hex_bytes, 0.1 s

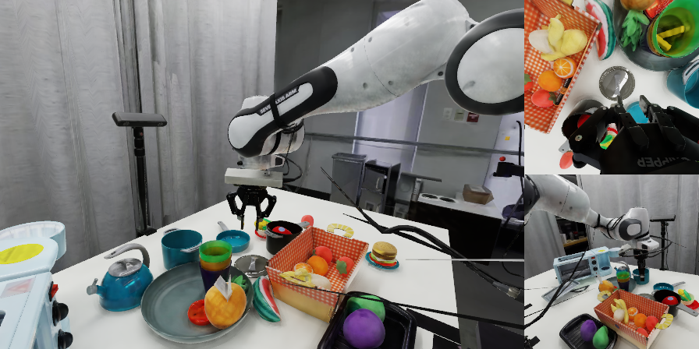R -17 336 687, -2 100 -1, -100 -2 6, 37. Camera 472, 1 26 96, 100 -5 0

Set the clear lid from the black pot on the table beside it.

8007FF8067FF8097FE941
